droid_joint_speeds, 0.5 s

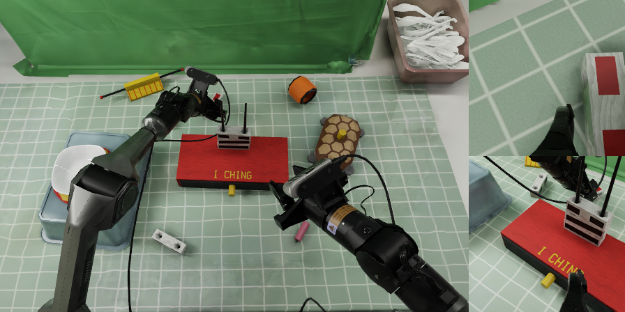R joints 36 56 -42 2 21 -2, 255 -110 260, 69 51 -51, 60 -80 0, 51. L joints -21 139 -115 -1 29 1, 583 63 36, 60 -26 -76, -41 -91 -1, 50. Camera 6 -30 848, 45 2 -89, 2 -100 -2

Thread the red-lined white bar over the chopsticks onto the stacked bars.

[0.00, 0.00, 0.00, 0.00, 0.00, 0.00, 0.48, 0.00, 0.09, -0.11, -0.01, 0.02, 0.01, 0.49]
